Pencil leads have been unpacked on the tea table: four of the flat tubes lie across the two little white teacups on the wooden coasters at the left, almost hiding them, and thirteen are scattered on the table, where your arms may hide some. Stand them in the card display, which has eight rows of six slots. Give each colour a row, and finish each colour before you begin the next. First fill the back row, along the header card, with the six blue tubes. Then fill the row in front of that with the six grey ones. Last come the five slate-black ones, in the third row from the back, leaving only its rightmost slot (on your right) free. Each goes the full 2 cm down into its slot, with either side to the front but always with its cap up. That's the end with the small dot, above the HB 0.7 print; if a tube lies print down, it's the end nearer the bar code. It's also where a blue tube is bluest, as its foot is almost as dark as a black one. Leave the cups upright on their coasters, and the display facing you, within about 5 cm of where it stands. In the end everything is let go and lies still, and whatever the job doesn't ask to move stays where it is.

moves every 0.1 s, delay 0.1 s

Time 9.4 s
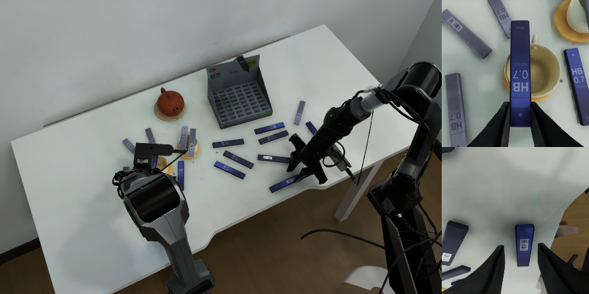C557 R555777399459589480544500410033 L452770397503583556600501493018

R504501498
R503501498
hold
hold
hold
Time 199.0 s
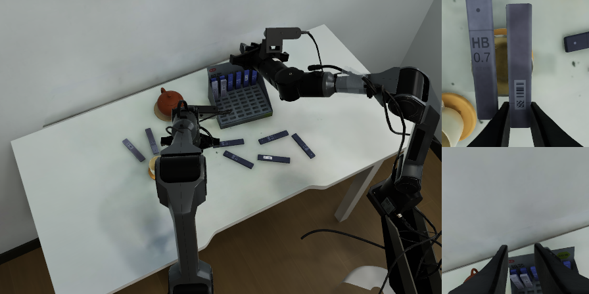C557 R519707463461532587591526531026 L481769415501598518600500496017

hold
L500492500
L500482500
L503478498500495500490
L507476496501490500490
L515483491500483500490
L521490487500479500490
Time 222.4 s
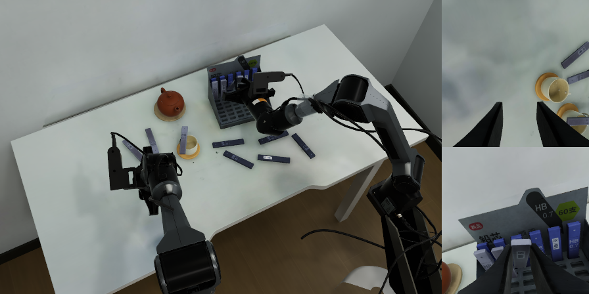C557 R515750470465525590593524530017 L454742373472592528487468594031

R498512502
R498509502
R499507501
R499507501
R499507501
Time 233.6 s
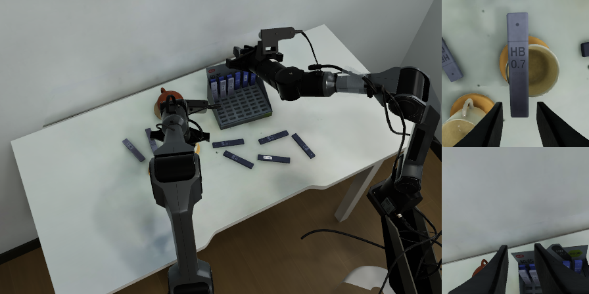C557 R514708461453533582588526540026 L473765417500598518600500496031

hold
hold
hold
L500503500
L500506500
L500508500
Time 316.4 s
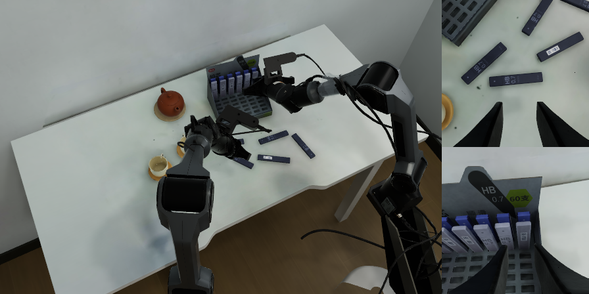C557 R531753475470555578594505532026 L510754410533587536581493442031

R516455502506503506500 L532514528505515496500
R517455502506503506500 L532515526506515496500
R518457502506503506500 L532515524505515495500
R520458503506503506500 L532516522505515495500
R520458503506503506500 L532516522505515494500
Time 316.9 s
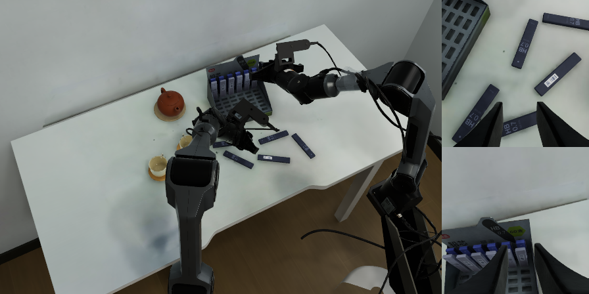C557 R535735475466545583594513531026 L521760423545582535567495426031

R519458502506503506500 L532516519505515494500
R519458502507503506500 L531517517505516494500
R519459501506503506500 L530517515505516494500
R520460501506503506500 L528517513505516494500
R519463501506503505500 L522516508503513495500
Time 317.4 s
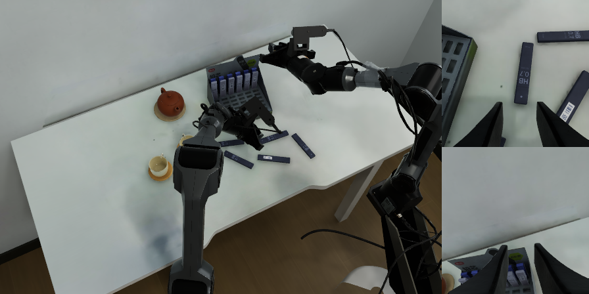C557 R541717476465534587593521530026 L531767432557576532550499413031

R517468501505502505500 L517515503502510496500
R515475500504502503500 L512512500501507496500
R513480500503502503500 L510510499500505497500
R510484499503501502500 L508508499500504497500
R509487500 L507506499500503497500
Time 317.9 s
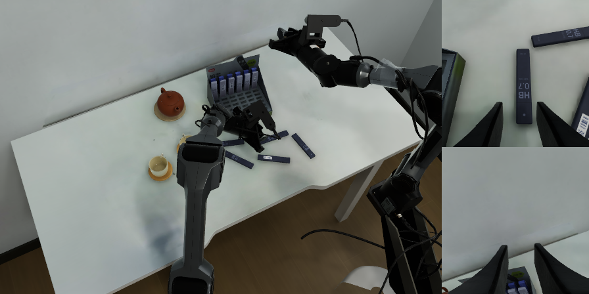C557 R545705476464526590592526529026 L535772434562573528539502408031

R507490500 L506505499499502497500
R505495500 L505506499
R503497500 L504508498
R502498500 L504509498
R502498500 L503510498
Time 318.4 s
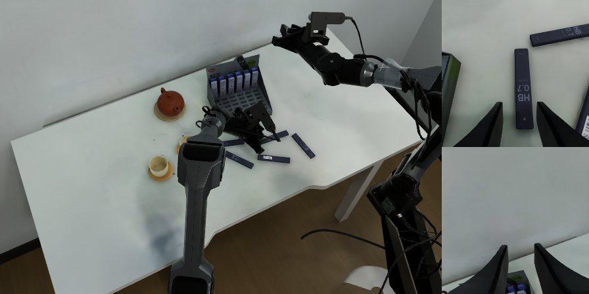C557 R547703476465525590592526529026 L536774435564572527537502407031

R502497500 L503509499
R502497500 L502507499
R502498500 L502505499
L502503500
L502502500
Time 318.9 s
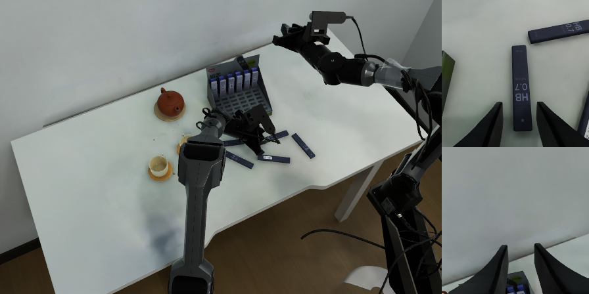C557 R547702476465525590592526529026 L536776434564572526536502407031

L501502500
L501502500
L501502500
hold
hold
hold
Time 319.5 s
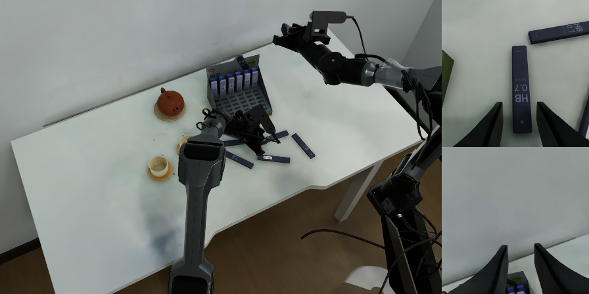C557 R547702476465525590592526529026 L537777434565571526537500407031

hold
L500504499
L500507498
L500509498
L499510497
L498511497
L498511497
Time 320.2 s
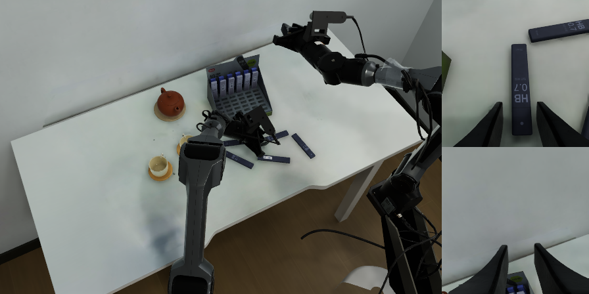C557 R547702476465525590592526529026 L537779434565571526537501407031

L498508498
L499506498
L499504498
L499503498
L499503498
L499503498
L499503498499500501479
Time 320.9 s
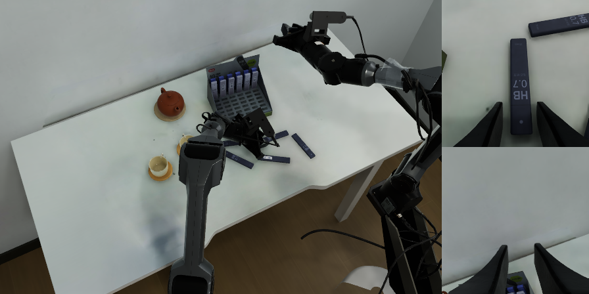C557 R547702476465525590592526529026 L537781434565571526537501407031

L500502499499500501479
L500502499499500501489
L500501499499501501493
L500501499499501501493
L500501499499500500493
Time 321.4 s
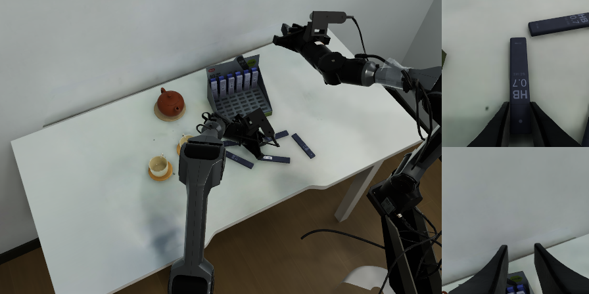C557 R547702476465525590592526529026 L536781434565571526537500407017

hold
hold
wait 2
L500492499
L500482499
L500473499503504504490
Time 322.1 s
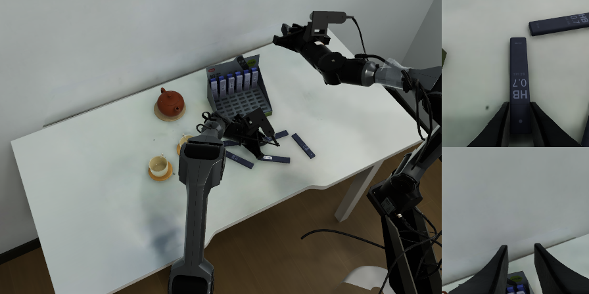C557 R547702476465525590592526529026 L536780434565572526538499407017

L499464501506507508490
L499459503510511512490
L499459503512513514490
L497462502513514515490
L495464502513514516490
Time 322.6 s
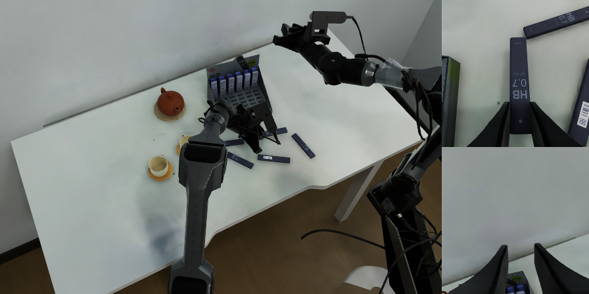C557 R547702476465525590592526529026 L534771434556579524526511404017

L493467503512513517490
L492469504512512518490
L492472505512512518490
L492474506512512518490
L491475506512512518490
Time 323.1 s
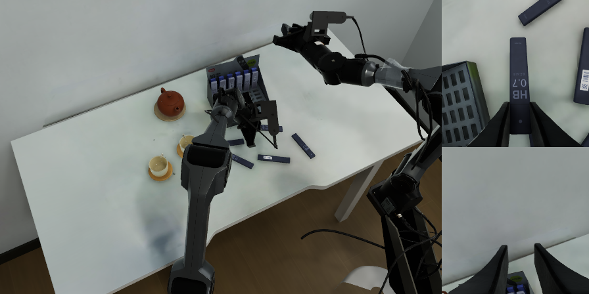C557 R547702476465525590592526529026 L530763435539588527503528404017

L491475507512512519490
L491475507512512519490
L492474508512511519490
L492474508512511518490
L492473509512511518490
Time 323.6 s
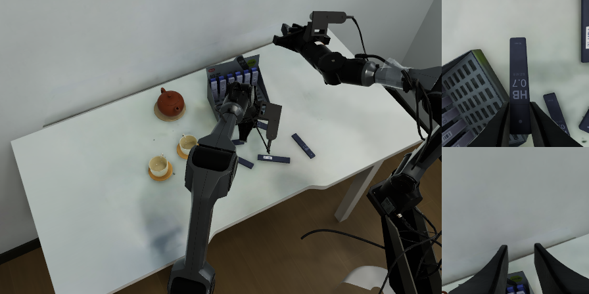C557 R547702476465525590592526529026 L525758437519593533477537410017

L492474510512511519490
L493475510511512519490
L493476511511512519490
L493478511511512520490
L493479512511512520490
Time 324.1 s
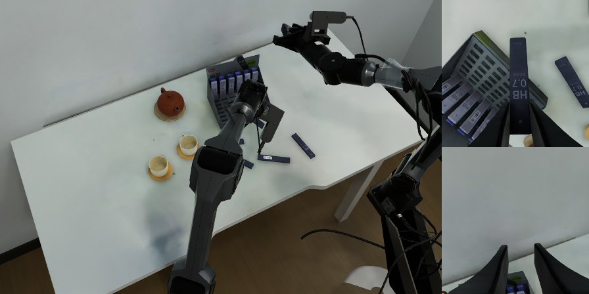C557 R547702476465525590592526529026 L521753440500591542454538420017

L493480512511512520490
L494481513510512520490
L494483514510512521490
L495486515510513521490
L496488515509513521490
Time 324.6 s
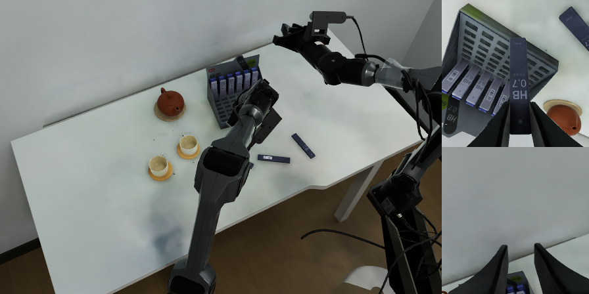C557 R547702476465525590592526529026 L517749444482582554433529432017

L496490516509513521490
L497492515508513521490
L497492515508513521490
L498491515508513521490
L498490515508513521490
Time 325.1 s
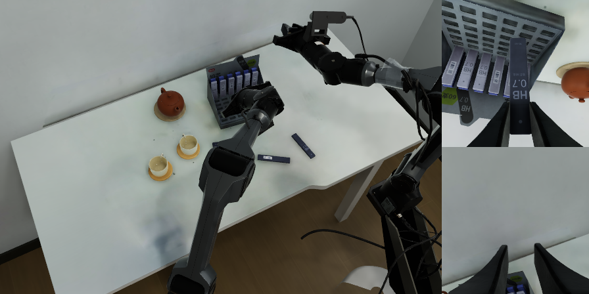C557 R547702476465525590592526529026 L513747450468569565417513446017

L498490515508512521490
L498490514507512521490
L499490513507512521490
L500491511506513522490
L500492510506513522490
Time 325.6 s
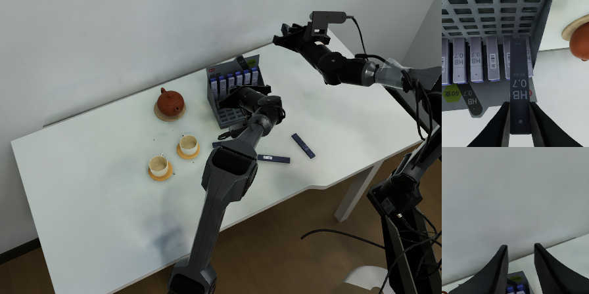C557 R547702476465525590592526529026 L511744456461552576409490460017

L495499511504509515490
L489504513503505508490
L486509513502503503490
L485510512
L488506509
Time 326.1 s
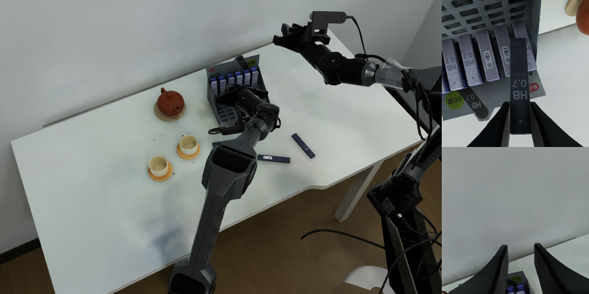C557 R547702476465525590592526529026 L508747460462542582408478469017

L493505507
L498504507
L499504507
L499501507
L499499506
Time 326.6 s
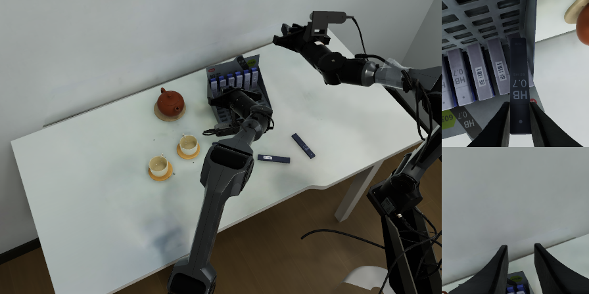C557 R547702476465525590592526529026 L505752462461543582408476469017

L499498506
L499499506
L499499506
L500496505
L500493504
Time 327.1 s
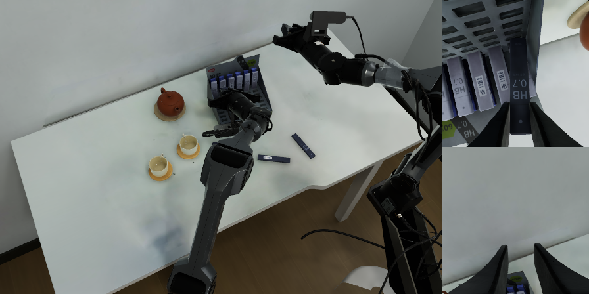C557 R547702476465525590592526529026 L505755463461543582408476469017

L500492504
L500492504
L500492504
L500493502
L500495501
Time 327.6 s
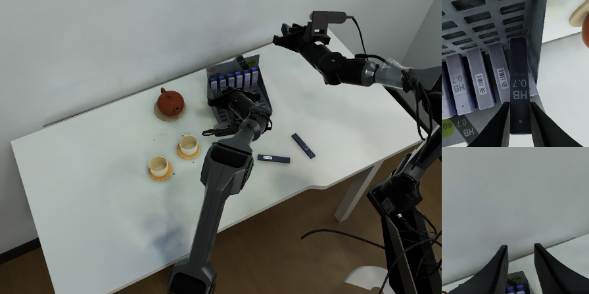C557 R547702476465525590592526529026 L505754464462543582408477469017

L500496501
L500496500
L500497500
L500497500
L500498500
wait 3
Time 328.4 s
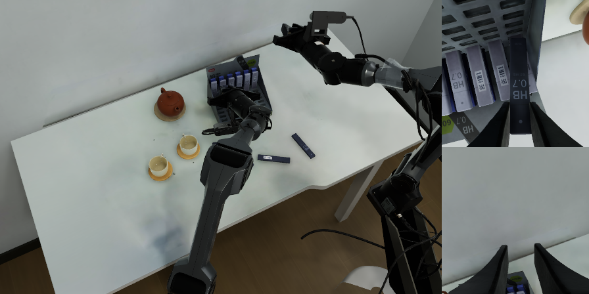C557 R547702476465525590592526529026 L505754465462542582408478469017

hold
L498504502499499500490
L496509504
L497512503
L498517500497499500490
L500516498497499500490
L503512497
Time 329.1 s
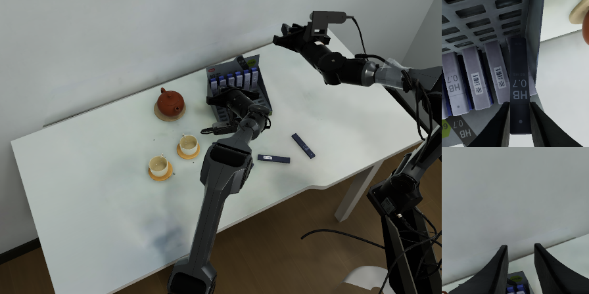C557 R547702476465525590592526529026 L504754466461542582408477469017

L503509496498500500490
L504508496
L505508494
L505508493497501500490
L506508492497501500490
L506506492
L508506493
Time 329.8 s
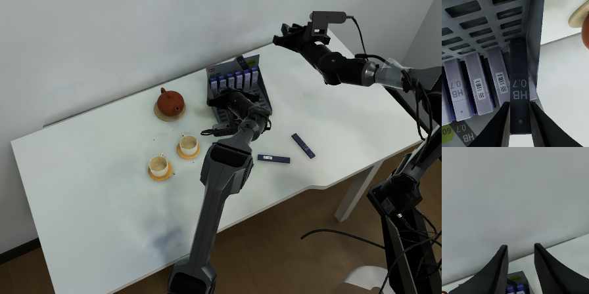C557 R547702476465525590592526529026 L504756465462543582408475470017

L509506495
L509506497
L509506498499501499490
L509509498498501498490
L509512497497500498490
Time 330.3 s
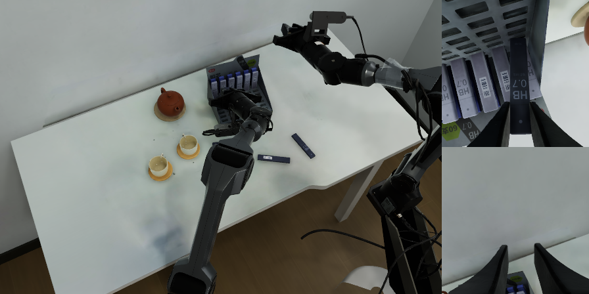C557 R547702476465525590592526529026 L506755464463543582408475471017

L507511498496499496490
L504511498496499494490
L503510498496499493490
L502510498495499492490
L502509499495498492490
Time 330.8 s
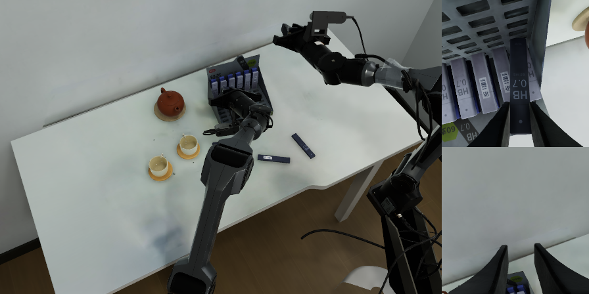C557 R547702476465525590592526529026 L505756464463546581407478470017

L503509499495498492490
L501507500496499493490
L500505501498499493490
L501505500498499495490
L502504499499499496490
